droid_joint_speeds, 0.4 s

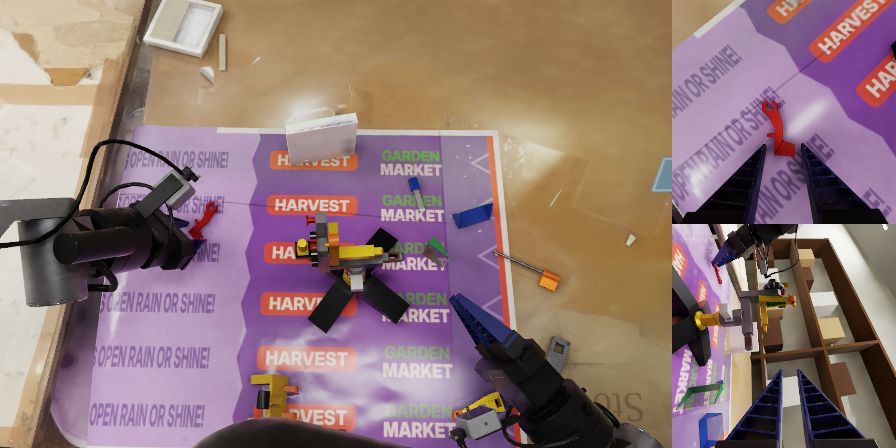R joints -37 -61 97 -87 125 72 -5, 328 -124 174, 52 84 16, -7 -14 99, 19. L joints -53 78 -90 -100 38 15 45, 393 286 13, 47 -28 -84, -52 -85 -1, 43. Camera 153 -4 862, 34 7 -94, 21 -98 0

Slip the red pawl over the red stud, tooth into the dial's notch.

[0.00, 0.00, 0.00, 0.00, 0.00, 0.00, 0.00, 0.82, 0.01, 0.02, 0.02, -0.03, -0.02, 0.01, -0.01, 1.00]
